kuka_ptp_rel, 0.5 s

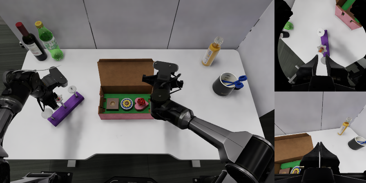R joints 49 98 -67 -71 51 98, 395 -108 235, 86 -14 -50, -17 -99 -1, 0. L joints 0 82 -62 6 61 45, 303 329 181, 22 10 -97, -70 -67 -22, 24. Camera -7 -13 853, 45 1 -89, 2 -100 0

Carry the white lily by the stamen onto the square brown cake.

L: PTP_REL {A1 10.37, A2 1.15, A3 0.36, A4 -16.52, A5 0.02, A6 2.40}
L: GRIP(25.2)
